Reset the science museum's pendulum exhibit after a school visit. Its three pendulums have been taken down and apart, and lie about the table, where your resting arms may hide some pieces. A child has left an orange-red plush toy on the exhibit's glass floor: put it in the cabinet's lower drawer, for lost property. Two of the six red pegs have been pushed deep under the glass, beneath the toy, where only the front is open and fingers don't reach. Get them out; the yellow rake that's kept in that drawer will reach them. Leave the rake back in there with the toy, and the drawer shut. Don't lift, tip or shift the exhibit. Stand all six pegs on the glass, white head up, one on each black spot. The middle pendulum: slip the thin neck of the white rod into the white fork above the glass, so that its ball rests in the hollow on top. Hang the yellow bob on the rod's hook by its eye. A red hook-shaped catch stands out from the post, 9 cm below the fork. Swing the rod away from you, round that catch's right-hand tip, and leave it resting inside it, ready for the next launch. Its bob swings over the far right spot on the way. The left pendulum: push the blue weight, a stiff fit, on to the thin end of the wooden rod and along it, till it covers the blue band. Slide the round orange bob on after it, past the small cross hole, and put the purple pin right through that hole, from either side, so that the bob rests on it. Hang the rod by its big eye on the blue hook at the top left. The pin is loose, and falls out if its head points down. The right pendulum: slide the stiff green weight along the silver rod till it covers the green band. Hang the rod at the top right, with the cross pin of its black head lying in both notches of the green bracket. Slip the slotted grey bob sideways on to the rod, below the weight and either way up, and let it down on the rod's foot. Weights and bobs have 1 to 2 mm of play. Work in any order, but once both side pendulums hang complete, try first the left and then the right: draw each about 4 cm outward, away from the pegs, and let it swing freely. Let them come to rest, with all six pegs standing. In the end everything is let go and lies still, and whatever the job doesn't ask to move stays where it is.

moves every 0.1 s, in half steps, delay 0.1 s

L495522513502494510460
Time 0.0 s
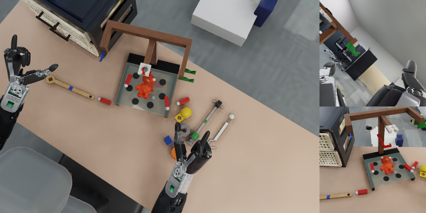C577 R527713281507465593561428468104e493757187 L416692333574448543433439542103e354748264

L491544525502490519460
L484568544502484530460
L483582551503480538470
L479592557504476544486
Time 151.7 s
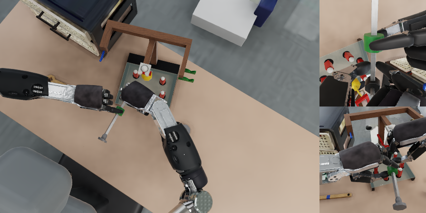C577 R475726305454584530426445539008e528715229 L470725296584553485550416479027e368689307

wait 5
L500500500500500500526
L500500500500500500526
L500500500500500500520
L500500500500500500506
hold
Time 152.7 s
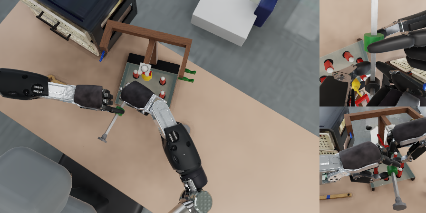C577 R475726305454584530426445539008e527715229 L470725296584553485550416479040e367689307

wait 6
L486492502
L472482506
L444480515492494497500
L423484522485490491500
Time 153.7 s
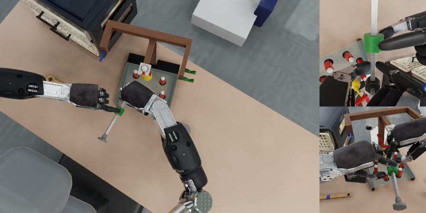C577 R475726305454584530426445539008e528715228 L466723297584552485549415481041e363688306

R514490492507502495497e517476484 L409508532473478483500
R528480484515502489497e524470470 L406528536463470479500
R549464472526500480497 L406538536458470479500
R560456463533500475497 L408534535460470478500e425534458
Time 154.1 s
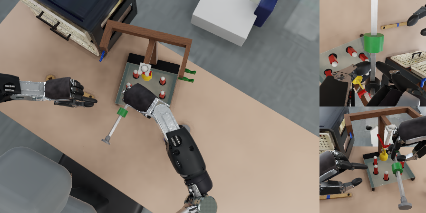C577 R479723302459584537423447536008e531711224 L448724304593537490537407507041e346689300

R572452465540502472497 L411534536460470478500e431538456
R578456469543502469497 L411536536458468479500
R579472486541506469497 L411536536458468479500
R578484499541508469497 L409536537460468478500
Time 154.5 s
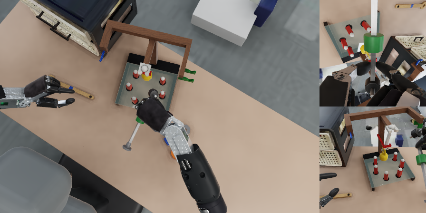C577 R494713296477576562413456522008e537705210 L430731311598518502515410541041e333695292

R577498513541508469497 L409536537461468480500e444550435
R577506522542508471497 L409536537460468478500
R575516529542510471497 L426532530468474481500
R573520534542510471497 L442526523475482487500
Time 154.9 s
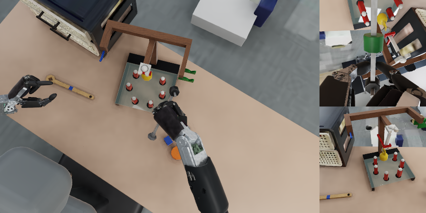C577 R511712300497554584406471515008e538705201 L412737318598504521490425565041e324701281

R573524538542510471497 L455518517481486491500
R573528543540510472497 L462514514486488493500e485520470
R572530545540510472497 L480508509494494496500e487524471
R572530545542510471497 L493506503
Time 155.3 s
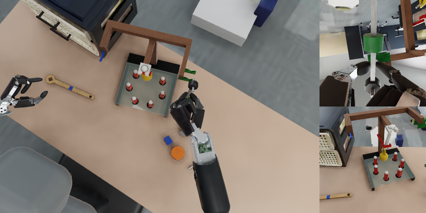C577 R527716309513523597402488516008e537710201 L404740321596501529478435572041e320704276

R564530542537510475497
R554526540534510477497
R517520530520506485497 L500504500e494526476
R483518522508502494497 Le493534468
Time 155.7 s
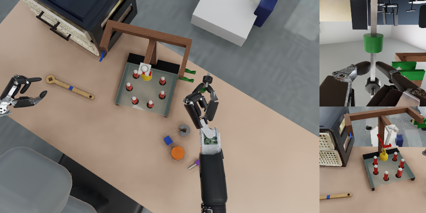C577 R539721317521494598402501521008e534716207 L403740321596501530478435572041e320706274

R476508515
R481506506
R490502502
R494502501 Le497522477
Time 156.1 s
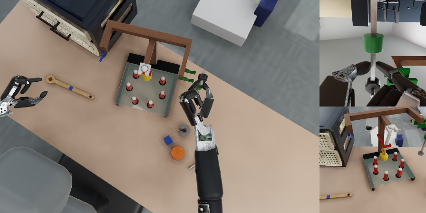C577 R535723320522491597402502522008e533718209 L403740321595501530478435572041e319709271

Le498520479
hold
hold
hold
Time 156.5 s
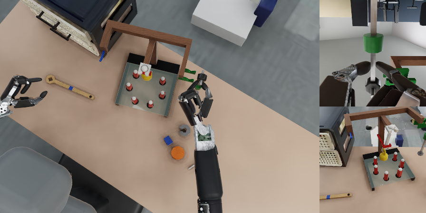C577 R535723320521491597402502522008e533718209 L403740321595500530478435573041e319711269

R496498502498502501497
R494496502498504501497
R493494503498504501497
R493494503498504501497
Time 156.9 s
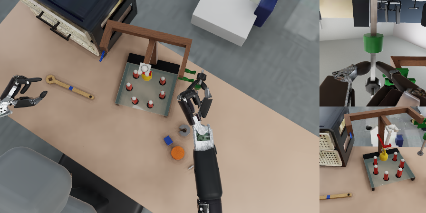C577 R535723320524492597403502524008e533718209 L403740321595501530478435572041e319712269

R491496504
R490498502
R490498502
R491500504
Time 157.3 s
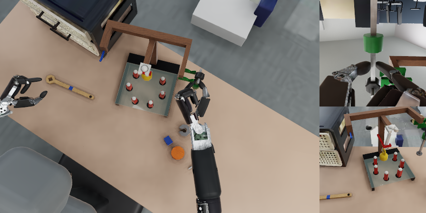C577 R533722321525492597403502525008e533718210 L403740321595501530478435572041e319712269

R493500503
R492500501
R490498502
R491500504
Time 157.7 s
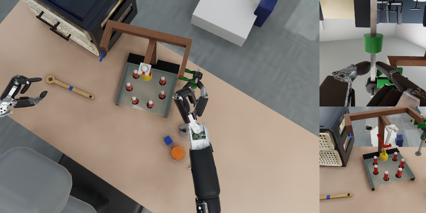C577 R531722321525492596403502525008e533719210 L403740321595501530478435572041e319712269

R491498504
R493500503
R492500501
R492500501
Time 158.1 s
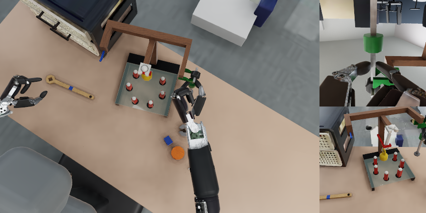C577 R530722321525492597403502525008e533719211 L403740321595501530478435572041e319712269

R490498502
R491500504
R493498503
R494502502
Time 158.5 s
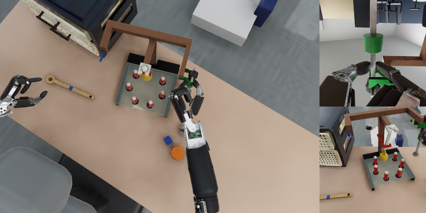C577 R528722322525492597403502525008e532719211 L403740321595501530478435572041e319712269

R492502501
R490504502
R491504504
R494506502
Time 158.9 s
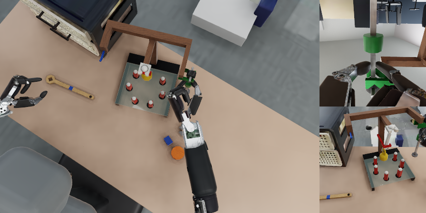C577 R527723322525492597403502525008e532720212 L403740321595501530478435572041e319712269

R498506501
R502508499
R502510499
R500508500
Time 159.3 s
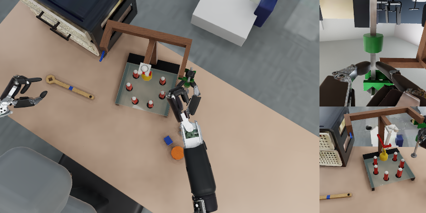C577 R526724322525492597403502525008e532720212 L403740321595501530478435572041e319712269

R500508500
R500510500
R500510500
R500506500
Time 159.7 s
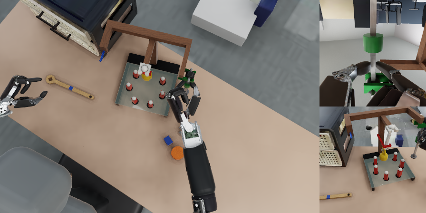C577 R526726322525492596403502525008e532721212 L403740321595501530478435572041e319712269

hold
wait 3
R500502500500500500530
R500502500500500500530
R500502500500500500519
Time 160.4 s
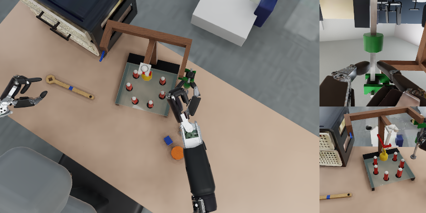C577 R526726322525492597403502525018e531721212 L403740321595501530478435572041e319712269

R500500500500500500506
hold
hold
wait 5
R496500485500500500532
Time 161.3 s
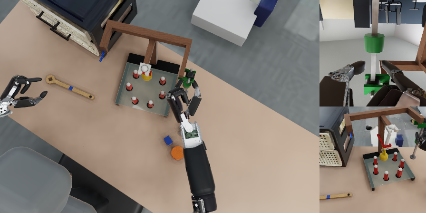C577 R526726322525492597403502525026e532721211 L403740321595501530478435572041e319712269

R491502469500500500532
R491510449497506512515
R491518439493510525505
R497524451492514538500
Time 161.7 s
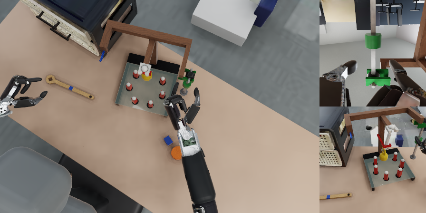C577 R524728315528496596404496528054e533721206 L403740321595501530478435572041e319712269

R504526468491518545500
R505524476490520548500
R503524477491520550500
R502522480491520550500
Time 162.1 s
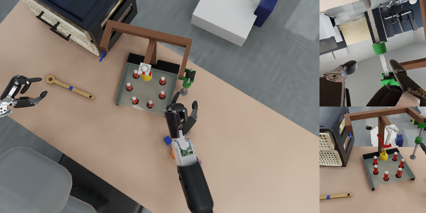C577 R525734308539514591415468541055e532724199 L403740321595501530478435572041e319712269

R502522480491520550500
R503518481490518548500
R505520481490518548500
R505518481491520550500e478534490
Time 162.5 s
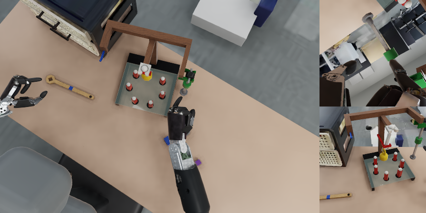C577 R526738303542536583439444555055e529729196 L403740321595501530478435572041e319712269

R503518481491520550500e477534492
R501518482491520550500
R504518483490520548500
R504518483490520548500
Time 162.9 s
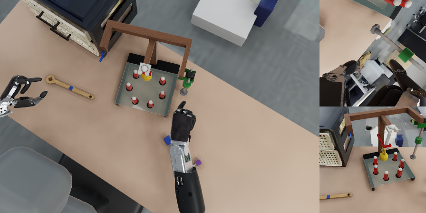C577 R526743300537557574471432567055e525734195 L403740321595501530478435572041e319712269

R506516482491520550500
R504516483491518550500
R504518483488520549500
R506520482488520549500
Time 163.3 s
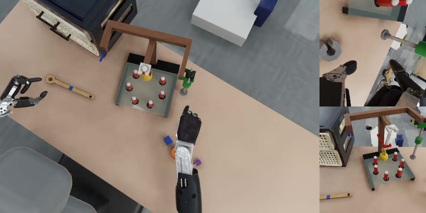C577 R527747296522574564507433574055e522739194 L403740321595501530478435572042e319712269

R506520482491520550500
R507520480491520550500
R505520481490520548500
R507522480488520549500
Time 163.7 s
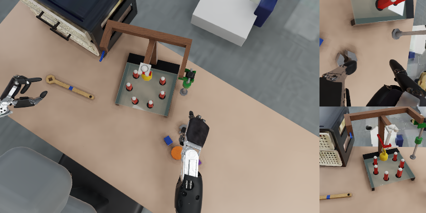C577 R527751292502583556540448575055e518743194 L403740321595501530478435572042e319712269

R506524478489520550500e500498489
R506526478491520550500e504494485
R509526476487520547500
R508524479489518541500
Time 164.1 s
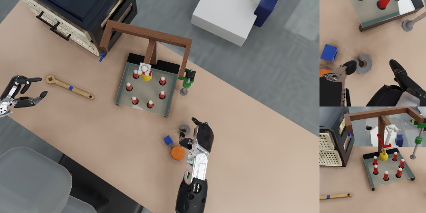C577 R528756288478583551566474571055e517744192 L403740321595501530478435572042e319712269

R506520482493514534500
R504518483493512529500e508490483
R504516485494512527500e514484481
R506512489497506512500
